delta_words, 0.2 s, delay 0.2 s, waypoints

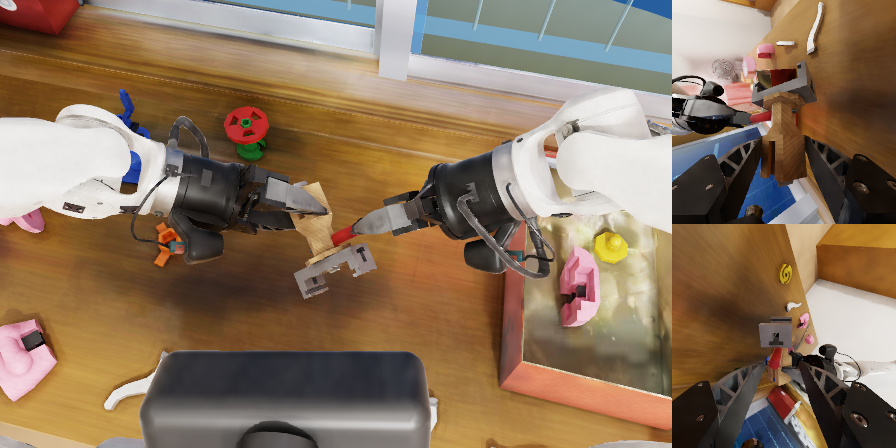R 37 603 343, -80 60 4, -54 -68 -50, 45. L -39 640 372, 88 47 0, -46 88 15, 46. Camera 854, -1 87 49, 100 1 0

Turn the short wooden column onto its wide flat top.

R left 4 up 1 near 3 tipaway 0 close 1 L right 5 up 8 away 2 tipaway 2 cw 2 close 46
